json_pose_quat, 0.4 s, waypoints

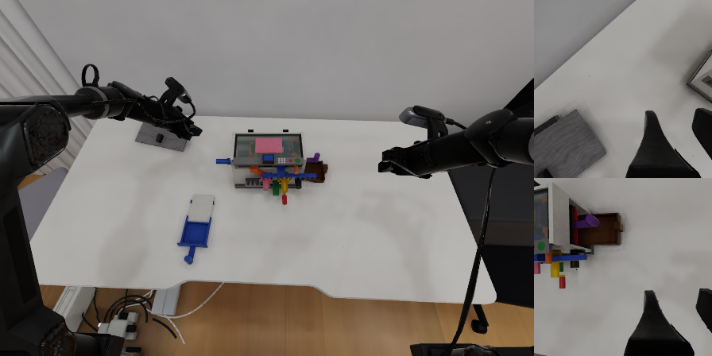R 369 -270 205, 38 26 -89, 3 -96 -27, 39. L 537 222 142, 42 -45 -79, -74 -68 0, 35. Camera 22 -2 684, 54 2 -84, 3 -100 0
{"right": {"position": [0.369, -0.270, 0.205], "rotation": [0.136, -0.972, 0.010, -0.194], "gripper": 0.039}, "left": {"position": [0.537, 0.222, 0.142], "rotation": [0.130, 0.865, -0.380, 0.301], "gripper": 0.035}}

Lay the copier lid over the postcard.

{"right": {"position": [0.369, -0.271, 0.205], "gripper": 0.038}, "left": {"position": [0.577, 0.365, 0.072], "rotation": [0.045, 0.941, -0.137, 0.306], "gripper": 0.033}}
